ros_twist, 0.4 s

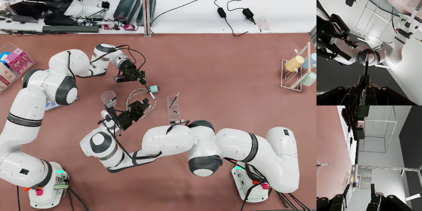R 294 13 276, 65 -76 0, 7 6 100, 40. L 423 30 259, -78 -59 21, 43 -75 -51, 7. Camera -167 -20 1220, 43 -2 -90, -3 -100 1

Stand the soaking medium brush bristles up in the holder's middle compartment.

right_twist: {linear: {x: 0.061, y: -0.045, z: -0.006}, angular: {x: 0.04, y: -0.07, z: 0.00}}
right_gripper: {position: 0.040}
left_twist: {linear: {x: 0.002, y: 0.000, z: 0.003}, angular: {x: -0.01, y: -0.01, z: 0.00}}
left_gripper: {position: 0.000}
